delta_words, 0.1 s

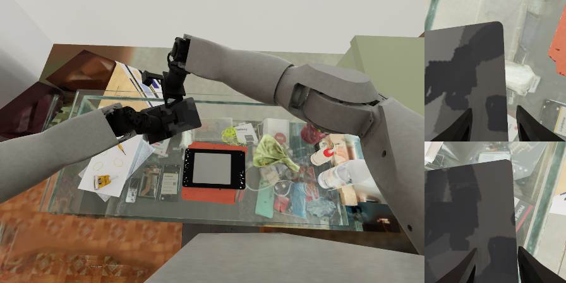R -163 667 410, -41 86 -29, -25 20 95, 39. L -141 664 302, 41 86 29, 24 21 -95, 43. Base. Head 0 69. Camera 702, 0 93 36, 100 0 0

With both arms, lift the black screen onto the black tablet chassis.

R left 3 down 1 away 3 tipaway 0 open 1 L left 2 down 3 away 2 tipaway 0 open 1 B500500500 E500500
